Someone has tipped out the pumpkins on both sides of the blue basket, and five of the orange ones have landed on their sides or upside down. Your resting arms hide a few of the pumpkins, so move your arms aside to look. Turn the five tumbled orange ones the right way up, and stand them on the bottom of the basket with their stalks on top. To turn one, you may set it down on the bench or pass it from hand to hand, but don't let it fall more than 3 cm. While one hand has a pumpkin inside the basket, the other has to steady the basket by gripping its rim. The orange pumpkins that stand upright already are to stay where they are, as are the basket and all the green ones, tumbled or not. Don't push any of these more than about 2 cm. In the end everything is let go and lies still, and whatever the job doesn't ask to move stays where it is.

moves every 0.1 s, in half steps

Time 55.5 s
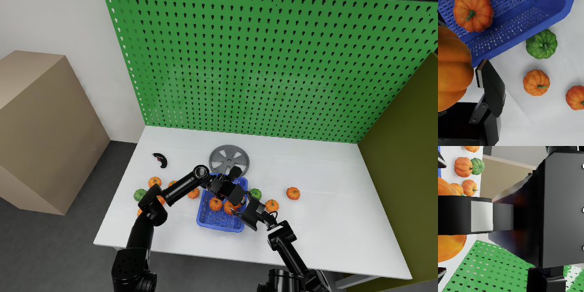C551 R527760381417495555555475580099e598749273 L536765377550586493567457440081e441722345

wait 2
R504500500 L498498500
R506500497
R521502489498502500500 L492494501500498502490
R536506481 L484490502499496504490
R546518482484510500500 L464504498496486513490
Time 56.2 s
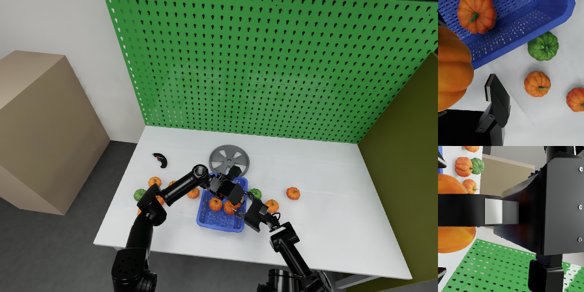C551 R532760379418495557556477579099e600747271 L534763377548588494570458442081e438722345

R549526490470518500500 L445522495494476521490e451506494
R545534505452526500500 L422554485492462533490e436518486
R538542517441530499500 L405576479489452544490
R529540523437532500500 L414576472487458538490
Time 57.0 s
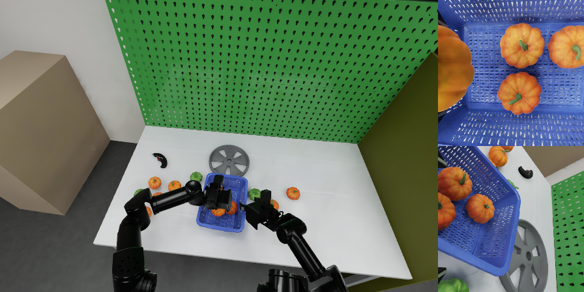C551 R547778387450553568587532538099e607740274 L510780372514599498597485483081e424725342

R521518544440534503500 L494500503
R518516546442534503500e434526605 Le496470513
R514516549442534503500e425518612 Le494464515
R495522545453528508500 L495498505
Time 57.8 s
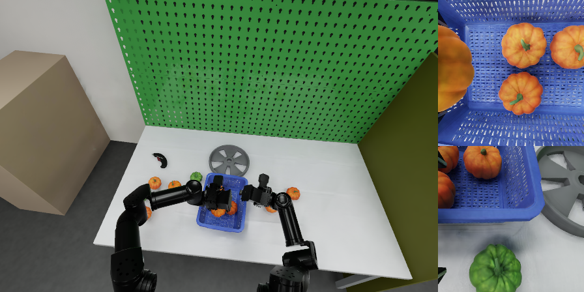C551 R551793399468586540590540485099e589743302 L510781372515599497597485484081e422719344

R487522512 L495498507
R493510507
R498504502
hold
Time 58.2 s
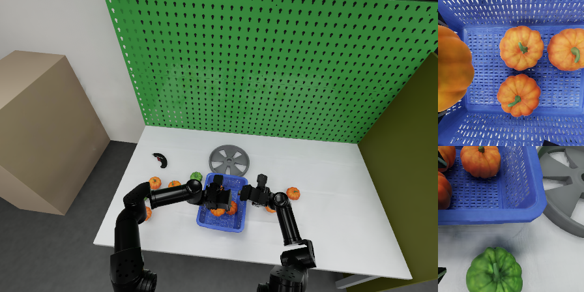C551 R549795401468586540590541484099e588743303 L510780373514599498598486483081e422717345

hold
hold
hold
hold
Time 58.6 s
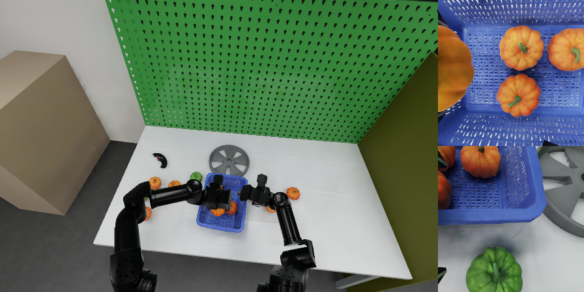C551 R549795401468586540590541484099e588743303 L510780373514599498598486483081e422716345

hold
R500500500500500500460
R500500500500500500460 L500504500
R500500500500500500460 L500508500
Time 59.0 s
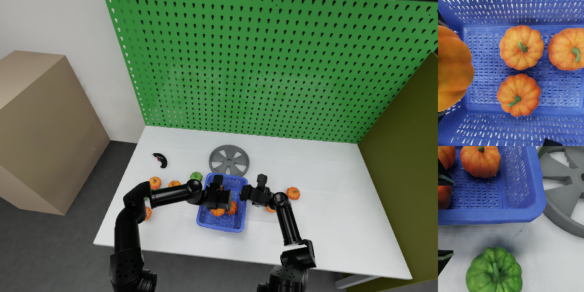C551 R549795401468586540590541484071e588743303 L510780373514599498598486483081e422716345

R500500500500500500460 L502514500e505488505
R500500500500500500460 L502516500e507488505
R500500500500500500460 L500514502
R500500500500500500468 L502514502
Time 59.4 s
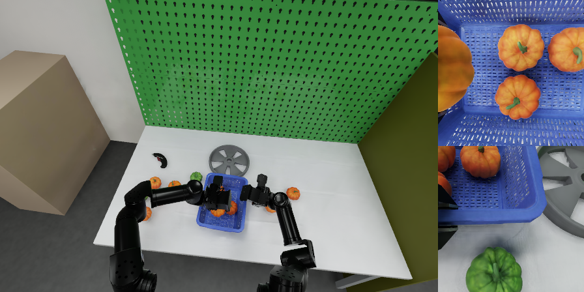C551 R549795401468586540590541484018e588743303 L510783373514599498598486484081e423715346

R500500500500500500482 L504516500
R500500500500500500485 L506524497
R500500500500500500485 L505530495
R500500500500500500485 L507552493
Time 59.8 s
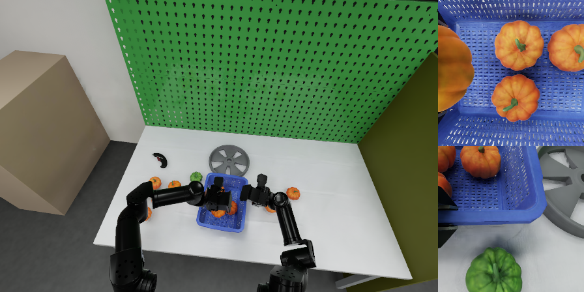C551 R549795401468586540590541484015e588743303 L511788374515599499598485484081e425717345

L509570495e526524497
L511586491
L511590491
L509582489
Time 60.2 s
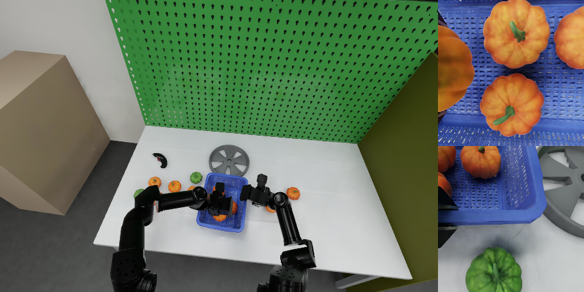C551 R549795401468586540590541484015e588743303 L513803374515599499598485484081e430722344

L507572489
L507556493
L505544493
L503528494
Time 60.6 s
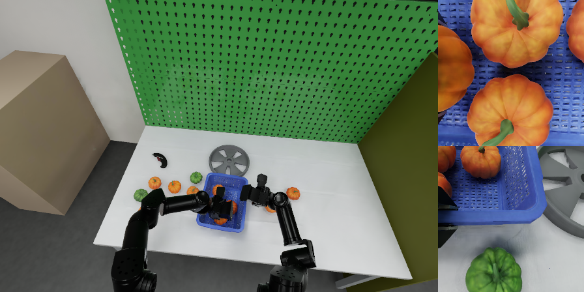C551 R549795401468586540590541484015e588743303 L514813373514599498598486484081e435725343

L501520494
L503510494
L501506496
L501504496
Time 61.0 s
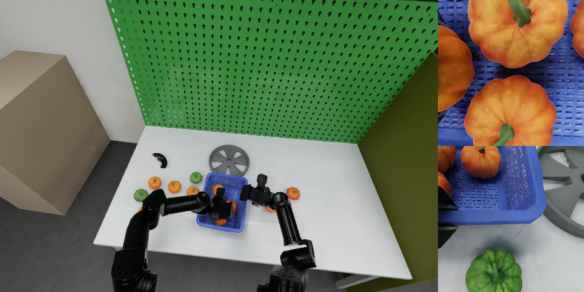C551 R549795401468586540590541484015e588743303 L514814373514599498598486484081e435726343

L501502496
L501502496
L501502496
L501502496
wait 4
L500500500500502500514
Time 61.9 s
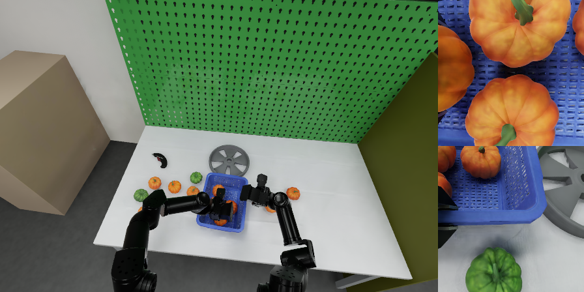C551 R549795401468586540590541484015e588743303 L515815372514599498598486483082e436726343

L500500500500502500514
L500500502500500500511
hold
hold
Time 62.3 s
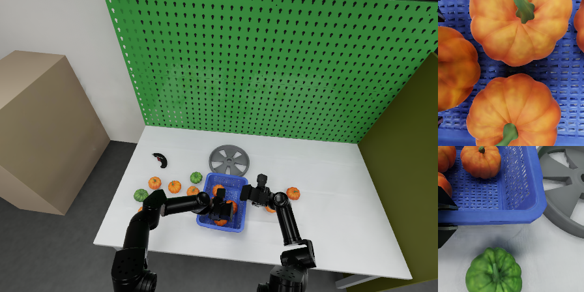C551 R549795401468586540590541484015e588743303 L515815372514599498598486483094e435726343

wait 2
L500494500
L498488500
L494464501
L491442505
L489410507
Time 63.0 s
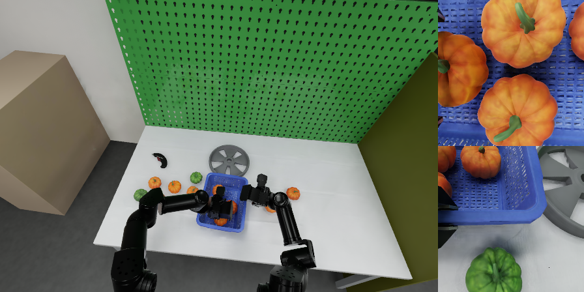C551 R549795401468586540590541484015e588743303 L513807372513599497598486483094e431723344

L485390508
L461396511502488498500
L439412512502478498500e416480486
L400454510500462500500e395496467
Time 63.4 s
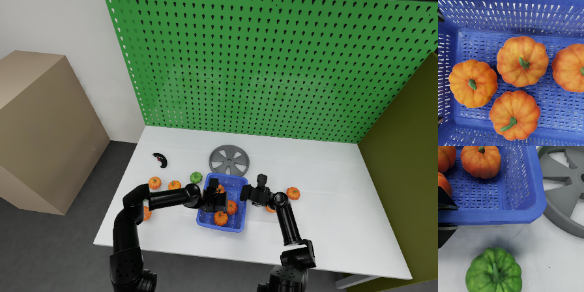C551 R549795401468586540590541484015e588743303 L504789374514599499599486494094e418718342

L380486505498452498500
L357512499494444501500
L353518500494442501500
L353518500494440501500
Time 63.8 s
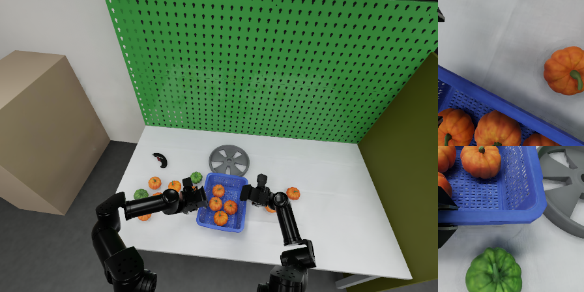C551 R549795401468586540590541484015e588743303 L476790376514599502593486534094e396717331

L353518500494440501500
L353518500494442501500
L351520500494442501500
L351520502496440500500
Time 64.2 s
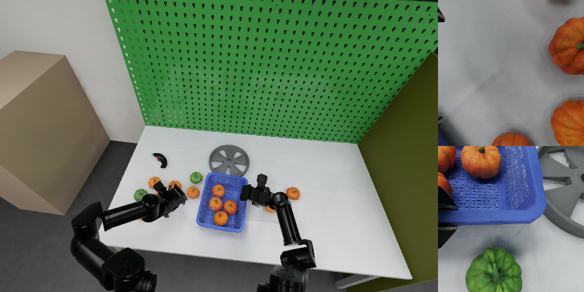C551 R549795401468586540590541484015e588743303 L448793377513599505571487569094e382713318

L351518502496440500500e451486431
L351518500494440503500e460486438
L349520500494438503500
L359520501494444503500
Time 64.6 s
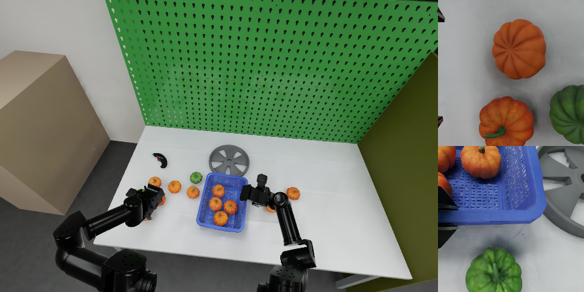C551 R549795401468586540590541484015e588743303 L419796378511599506536490593094e374709308

L370516504496450502500
L406510503498464502500
L434506500498476502500
L472502499498488500500e497506488
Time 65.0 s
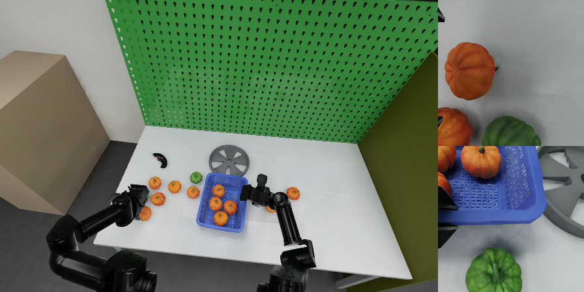C551 R549795401468586540590541484015e588743303 L403798379508599507514492599094e372707304

L488502497
L498504496
L500504496
hold
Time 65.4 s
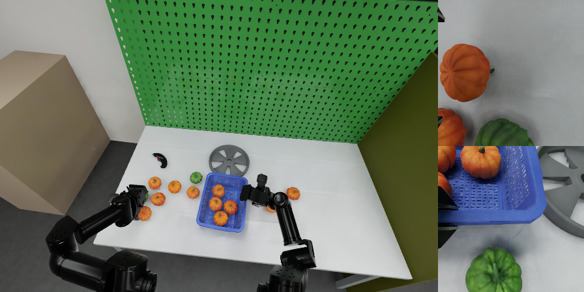C551 R549795401468586540590541484015e588743303 L402798378508599507513492599094e372708303

hold
hold
R500500500500500500540 L500512502500500500515
R500500500500500500540 L500524504500500500515
R500500500500500500540 L503548506500500500511
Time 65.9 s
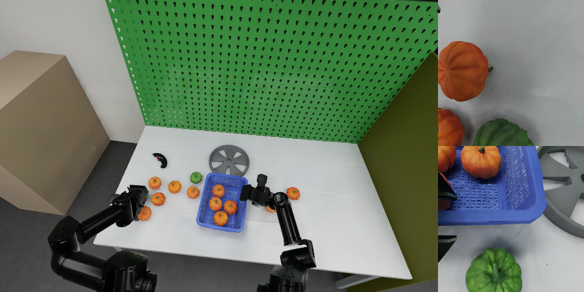C551 R549795401468586540590541484047e588743303 L402801379508599507513492599107e373710304

R500500500500500500540 L503566506
R500500500500500500540 L504572501
R500500500500500500540 L502570502e522558501
R500500500500500500528 L500552500e517552494
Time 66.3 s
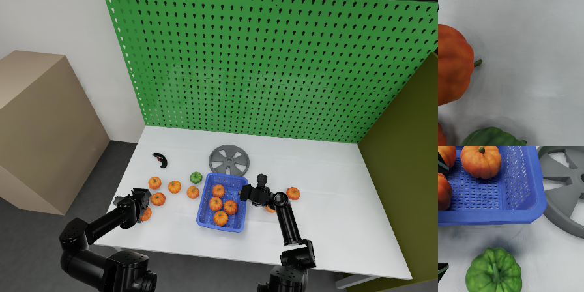C551 R549795401468586540590541484098e588743303 L403813381508599507514492599109e377718307

R500500500500500500515 L503540494
R500500500500500500505 L499522494
L500508500
hold
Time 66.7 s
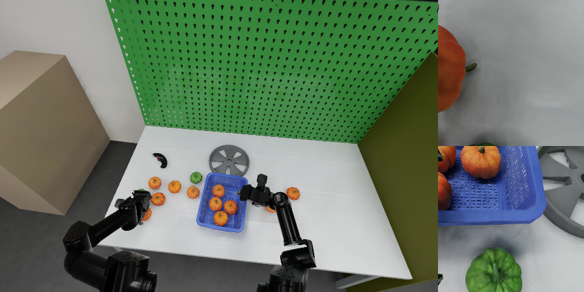C551 R549795401468586540590541484108e588743303 L403817380508599506513493599109e378722306

hold
hold
hold
L500498500502500500460
L500500500500500500460
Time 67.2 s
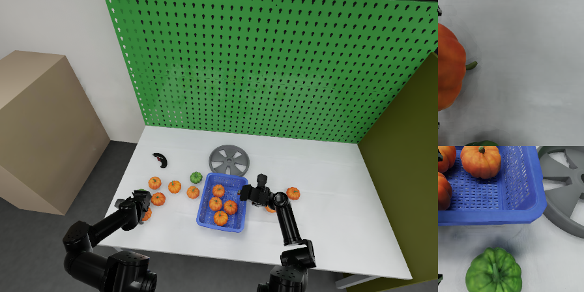C551 R549795401468586540590541484108e588743303 L403817381508599507513492599102e378722306

L500500498500500500460
L500500500500500500460
L500502498500500500460
L500502498500500500460
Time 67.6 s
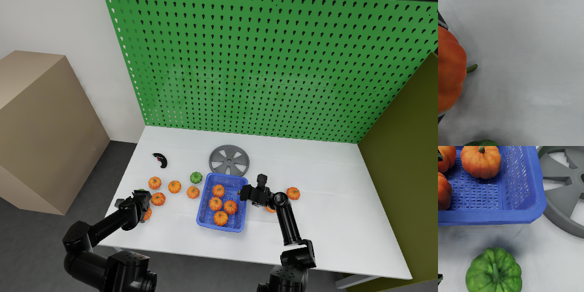C551 R549795401468586540590541484108e588743303 L403817381508599507513492599080e378721306

L500502498500500500460
R505490495 L500492498
R509480493 L500484498
R508462485499498504500 L501458496
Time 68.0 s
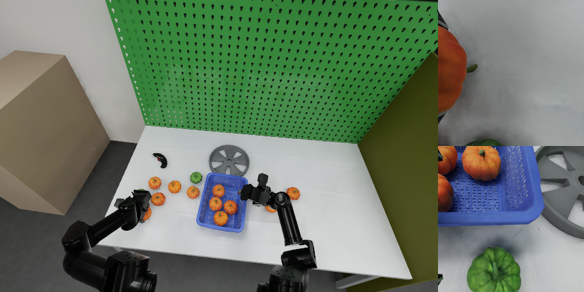C551 R550792400467586540590541485108e589742303 L403815380508599507513492599080e377720305

R507452477497496508500 L502436498502502500490
R495446472494494517500 L524422501512514501490e476470473
R484448468491490525500 L544418501520522500490e476468469
R470452465490488531500 L581436490530536498490
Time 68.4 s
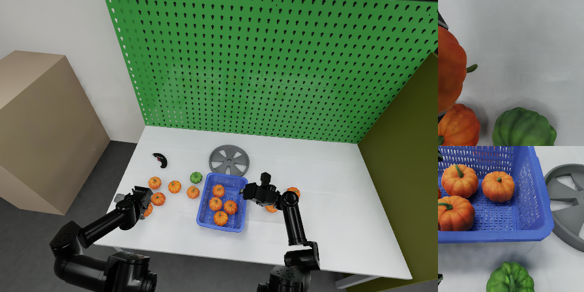C551 R547782393452582533583554487108e591741302 L409800381509598517524481595080e373714301

R466454468488488534500 L600448492540548499490
R460456469488486536500 L621458485544556499490
R460456469488486536500e518478512 L623464483544558499490
R460454469488486536500e520474512 L627468480544558499490
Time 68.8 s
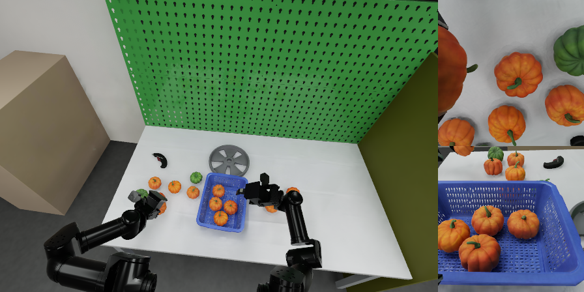C551 R537773386429568520567573489108e593739304 L432790381521587544557452567080e371711298

R468454470488486534500 L625466485546556498490
R466452470488486536500 L629466484544556499490
R460452469486486536500 L629468484544556499490
R460456471488486534500 L629466486546556498490
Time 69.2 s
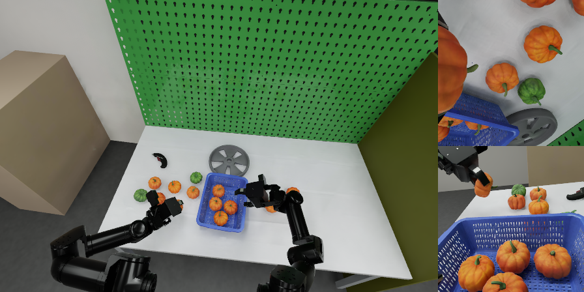C551 R531764380415551508550586488108e594736306 L454783380539571558574438526080e372715298

R462458472490486533500e500484518 L628464488546556498490
R469466478491490525500e504482514 L626462493546556498490e529556510
R484476486494492515500 L622460495546556498490e534558518
R493484495497496508500 L621460497546554496490
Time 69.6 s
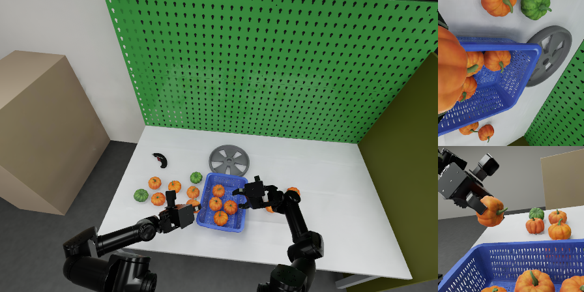C551 R524758375406535498535593485108e593734308 L480775378564551557574438472080e378725301

R496492499 L623460497548554498490
R498496500 L625456499548556498490
L625454499548556498490
Re514484502 L613456502544550499490
